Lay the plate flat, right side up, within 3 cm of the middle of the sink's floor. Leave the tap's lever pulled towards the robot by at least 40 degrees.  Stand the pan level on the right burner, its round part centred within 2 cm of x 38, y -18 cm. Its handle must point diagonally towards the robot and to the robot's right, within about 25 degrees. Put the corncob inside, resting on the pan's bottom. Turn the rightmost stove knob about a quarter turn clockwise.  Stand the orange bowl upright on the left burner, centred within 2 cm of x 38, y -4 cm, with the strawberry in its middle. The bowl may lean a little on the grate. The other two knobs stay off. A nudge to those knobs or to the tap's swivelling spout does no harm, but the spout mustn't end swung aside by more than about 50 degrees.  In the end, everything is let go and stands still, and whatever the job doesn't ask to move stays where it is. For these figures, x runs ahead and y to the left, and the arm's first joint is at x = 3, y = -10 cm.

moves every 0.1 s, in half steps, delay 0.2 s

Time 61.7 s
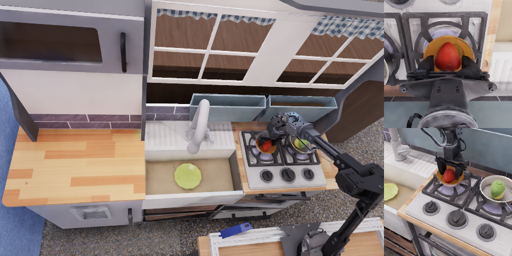C560 R600694349500600501400500492044

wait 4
R499452502
R498406503502500501500
R524430490503500502480
R551464482508500503480
R569494470503500499489
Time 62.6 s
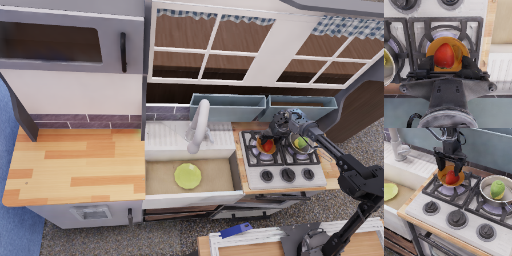C560 R600687348500600499400500492040

R576498468
R574492466
R565492470
R564492471
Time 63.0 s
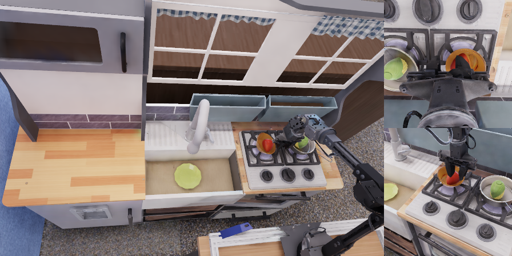C560 R611686341500600499401500490025

R566494468
R563494468
R562498470
R566504468
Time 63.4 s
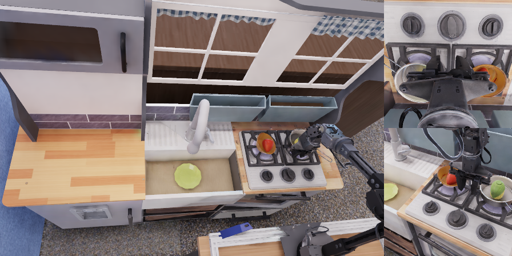C560 R623686335500600499401500490025

R560506469
R549520475
R537530482
R529532483499502502500
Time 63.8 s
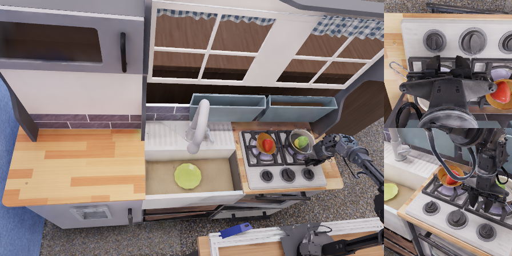C560 R634688329500600500401500490025

R525528485
R521526488
R513520492
R508518496
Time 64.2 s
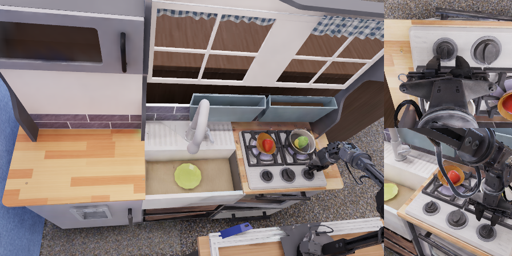C560 R639694327501600501401501490025

R506516499
R504516498
R504514498
R504514498
